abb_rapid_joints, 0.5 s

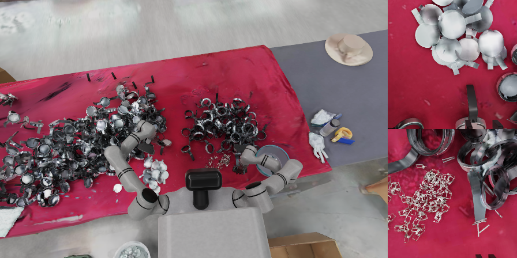R joints 27 74 -129 -109 -118 -83 241, 232 -265 52, -1 0 -100, -15 -99 0, 13. L joints -60 -71 133 69 95 73 -7, 424 225 132, 14 -8 -99, 49 87 0, 35. Camera -170 31 1421, 47 -2 -88, -6 -100 -1
T_ROB_R: MoveAbsJ [27.4,73.9,-128.5,-109.2,-118.3,-82.8,241.0], vmax, fine, tool0;
T_ROB_R: g_MoveTo 13.1;
T_ROB_L: MoveAbsJ [-59.9,-71.4,133.2,69.4,95.0,73.0,-6.8], vmax, fine, tool0;
T_ROB_L: g_MoveTo 35.2;

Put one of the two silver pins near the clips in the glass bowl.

T_ROB_R: MoveAbsJ [27.5,74.7,-128.9,-107.2,-118.8,-82.0,239.8], vmax, fine, tool0;
T_ROB_R: g_MoveTo 12.4;
T_ROB_L: MoveAbsJ [-59.8,-71.3,133.1,69.4,94.9,73.1,-6.8], vmax, fine, tool0;
T_ROB_L: g_MoveTo 35.9;
